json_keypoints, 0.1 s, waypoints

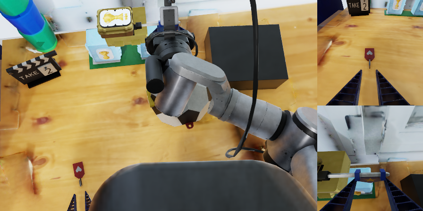R 554 -40 170, 83 4 -55, 5 -100 1, 59. L 107 228 32, 89 19 -42, 21 -98 0, 31. Camera 139 2 888, 26 -1 -97, -4 -100 0
{"right": {"points": [453.7, -44.2, 236.3, 551.5, 0.0, 169.5, 555.7, -79.1, 170.3]}, "left": {"points": [0.2, 205.0, 82.0, 112.1, 203.3, 31.8, 101.4, 252.9, 32.0]}}

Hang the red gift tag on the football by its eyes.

{"right": {"points": [453.3, -44.3, 236.2, 552.5, -19.5, 170.6, 554.8, -57.9, 170.8]}, "left": {"points": [21.3, 207.7, 62.4, 133.3, 208.8, 13.5, 123.4, 253.8, 13.7]}}
